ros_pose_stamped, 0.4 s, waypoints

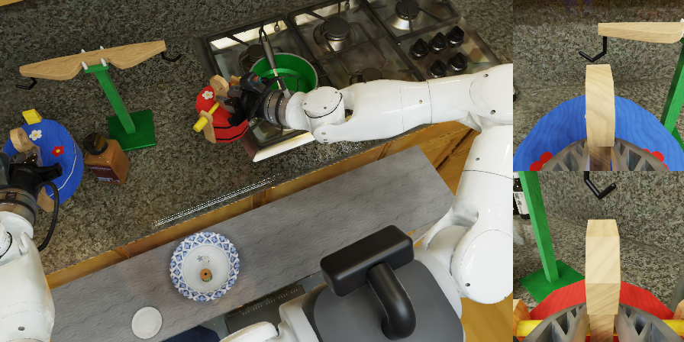R 583 12 214, 78 50 -39, 54 -84 -1, 14. L 573 444 282, 91 -12 -39, -13 -99 0, 14. Camera 1 194 977, 42 -20 -89, -43 -90 0
right_pose: {position: {x: 0.5832, y: 0.0116, z: 0.2143}, orientation: {x: -0.800, y: -0.230, z: -0.530, w: 0.159}}
right_gripper: {position: 0.0137}
left_pose: {position: {x: 0.5726, y: 0.4440, z: 0.2818}, orientation: {x: 0.831, y: -0.052, z: 0.552, w: 0.038}}
left_gripper: {position: 0.0139}

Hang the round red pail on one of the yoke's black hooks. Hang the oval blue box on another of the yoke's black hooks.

right_pose: {position: {x: 0.6570, y: 0.0337, z: 0.2277}, orientation: {x: -0.828, y: -0.027, z: -0.559, w: 0.020}}
right_gripper: {position: 0.0000}
left_pose: {position: {x: 0.6807, y: 0.4848, z: 0.2568}, orientation: {x: 0.830, y: 0.036, z: 0.556, w: -0.019}}
left_gripper: {position: 0.0000}
